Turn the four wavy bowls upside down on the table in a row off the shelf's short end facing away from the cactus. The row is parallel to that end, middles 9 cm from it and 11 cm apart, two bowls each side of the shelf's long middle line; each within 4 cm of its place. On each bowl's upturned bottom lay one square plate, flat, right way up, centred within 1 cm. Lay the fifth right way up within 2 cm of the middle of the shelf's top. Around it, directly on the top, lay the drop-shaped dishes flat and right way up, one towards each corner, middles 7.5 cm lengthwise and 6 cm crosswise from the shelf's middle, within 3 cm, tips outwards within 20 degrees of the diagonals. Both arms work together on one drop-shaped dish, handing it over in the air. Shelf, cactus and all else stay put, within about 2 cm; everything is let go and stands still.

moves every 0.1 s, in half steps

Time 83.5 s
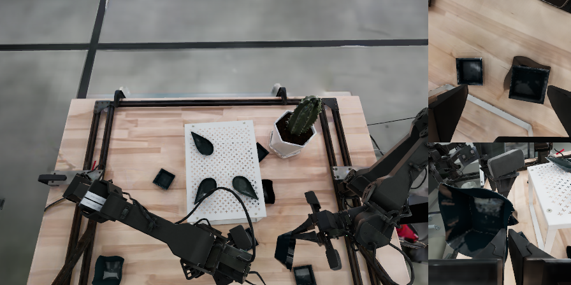C567 R549679257410539480488521597001 L504699246522597490412516455079

R459438467509502537499
R459438467509502537499
R475462481505502522499
R491486493501500508499
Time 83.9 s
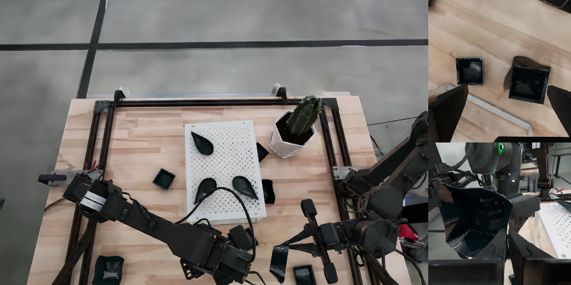C567 R543670252404522482485513598001 L504699246522597490412516455079

hold
hold
hold
hold
L510490499506498485500
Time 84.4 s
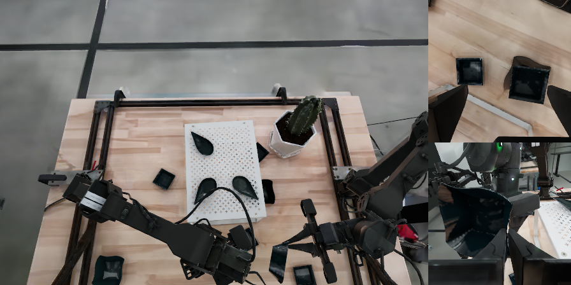C567 R543671252404522482485513598001 L504699246523597491412517455079

L518480498512494470500
L522474495515492464500
L522472497513490464500
L522474499513490466500
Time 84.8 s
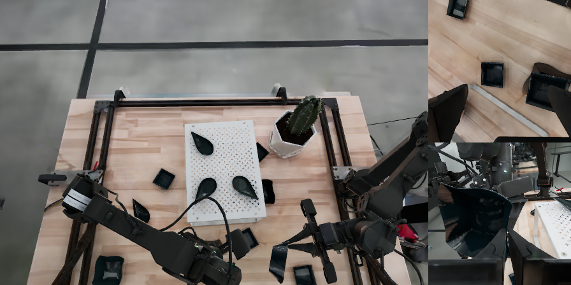C567 R543671252404522482485513598001 L509695245546589501421541454079

L520474497515492464500
L520472495515492464500
L522472497513490464500
L520472497513490464500
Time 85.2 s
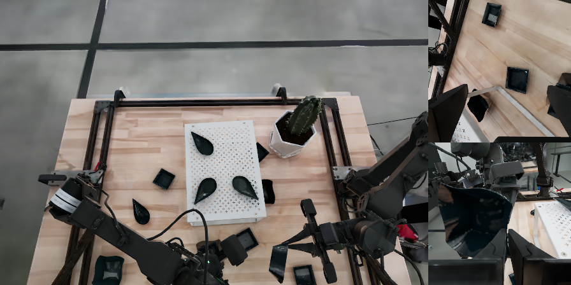C567 R543671252404522482485513598001 L513690244566574513437564456079

L520472497513490464500
L520472495515492464500
L518472496515492466500
L518472498513490464500
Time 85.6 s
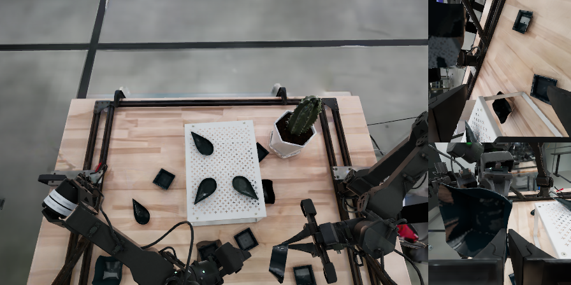C567 R543671252404522482485513598001 L517684243581553523458582461079

L518470498513490464500
L520470497515490464500
L520472497515492466500
L518474498513492466500
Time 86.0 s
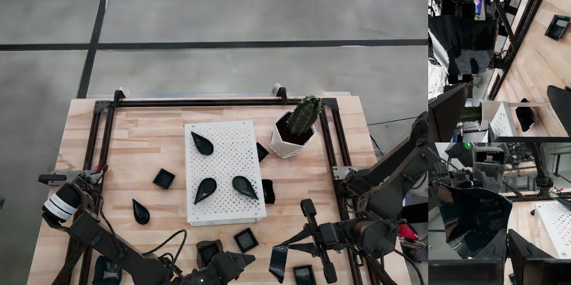C567 R543671252404522482485513598001 L522679242591528532482593469079

L516472498513490466500
L516472498515490464500
L518472498515490464500
L516472498515490466500
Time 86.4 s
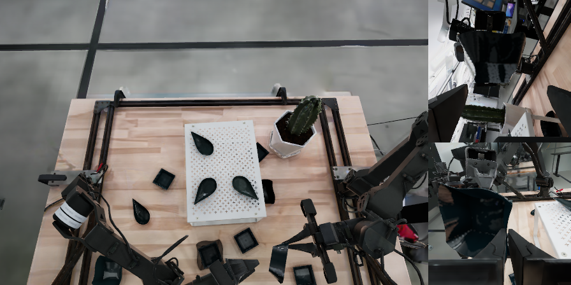C567 R543671252404522482485513598001 L526673241592501538508597479079

L516472498513490466500
L510482499507494479500
L502492500503498492500
hold
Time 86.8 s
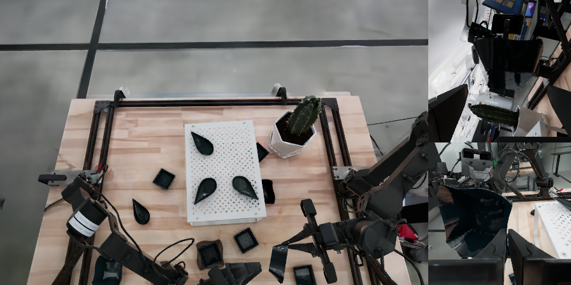C567 R543671252404522482485513598001 L527670241590488541520597484079

hold
hold
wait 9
L515498508
L528496512
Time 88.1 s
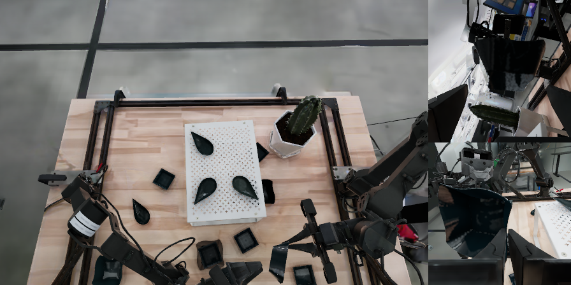C567 R543671252404522482485513598001 L529670242590487541521597484079

L528496512
L521496509
L517496506
L515498506
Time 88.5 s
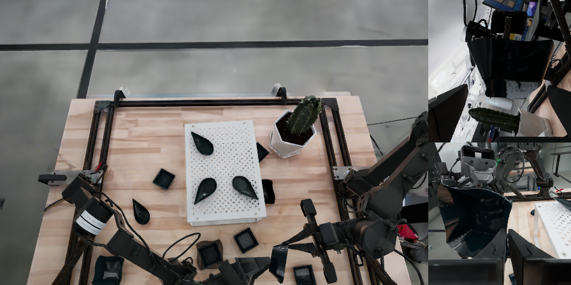C567 R543670252404522482485513598001 L533670244590488541521597484079

L513500506
L508500503
L508498501
L508498501
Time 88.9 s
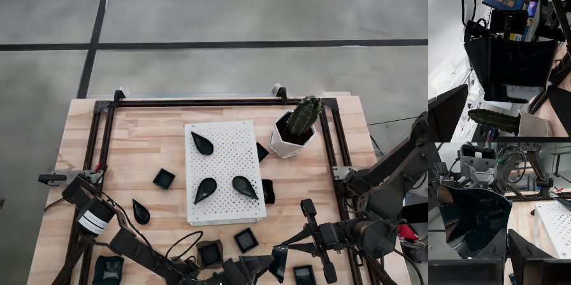C567 R543670252404522482485513598001 L535669245590488541520597484079

L508498503
L509498505
L506500503
L504500501500500502460
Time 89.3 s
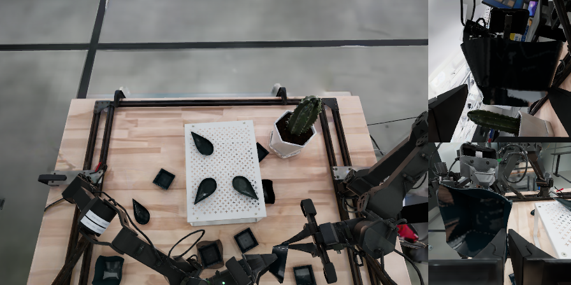C567 R543670252404522482485513598001 L537670245590488541520597484074

L502498500500500500460
L500498500500500500460
L500498500500500500460
L500498500500500500460
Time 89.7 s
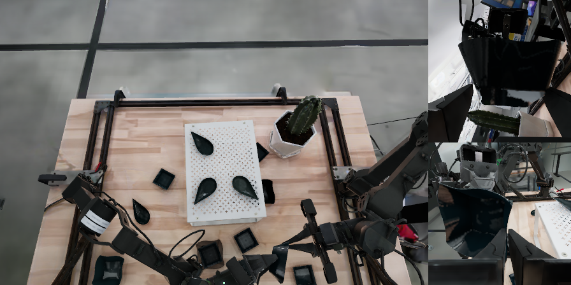C567 R543670252404522482485513598001 L537670245590488541520597484069

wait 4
R500500500500500498524
R500500502500500500524
R500500500500500500517
hold
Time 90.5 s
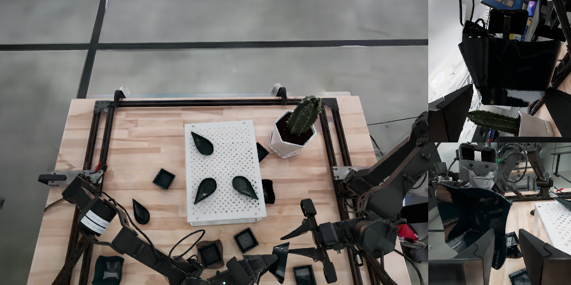C567 R543670252404522482485513598023 L537669245590488541520597484069

hold
hold
hold
R512500502
R523496505
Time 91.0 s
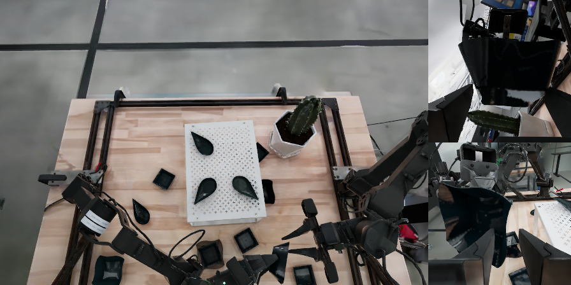C567 R544670252404522482484513598023 L537669245590488541520597484069

R529494506
R529496506
R523462509501512496540
R520430511503524494540
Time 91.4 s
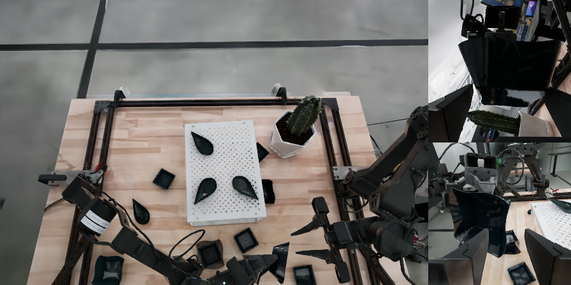C567 R549665253404523487489512599045 L537669245590488541520597484069

R506404513501528494540
R493400511501524496524
R491440507502512498512
R496482503
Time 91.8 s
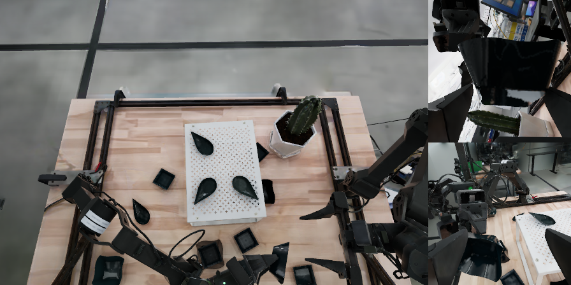C567 R548650255403526500503511599078 L537669245590488541520597484069

hold
hold
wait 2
L497502496505502503490
L490506485518506514490
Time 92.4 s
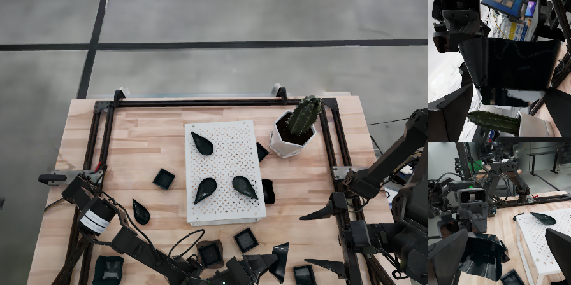C567 R548650255403526500503511599078 L537670245591489540518597486069

L476512473536514527490
L462524461552522539490
L446536457565530548490
L426554458576538554490
